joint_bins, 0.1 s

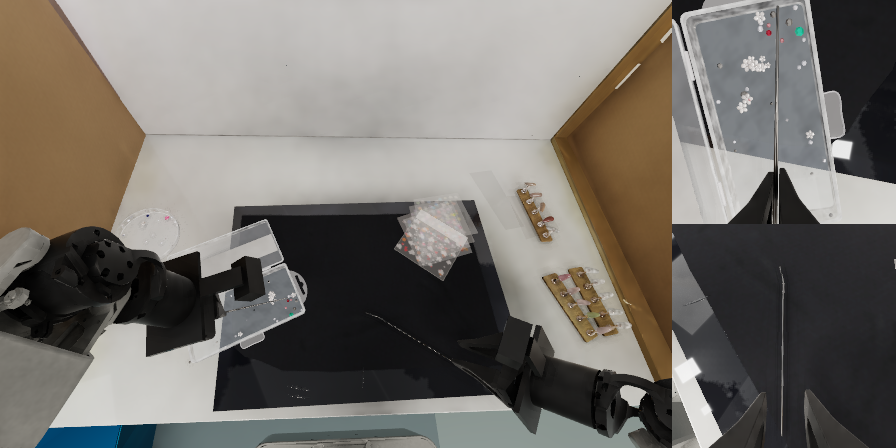R joints 29 -29 10 122 10 -33 43, 334 -121 53, 37 60 -71, 85 -53 0, 23. L joints -5 42 -20 -115 -34 41 77, 396 217 57, 6 -27 -96, -98 -21 0, 4. Camera 297 84 508, 46 -7 -88, -3 -100 6

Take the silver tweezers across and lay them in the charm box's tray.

127 129 129 127 128 128 128 69 128 128 128 128 128 128 127 0
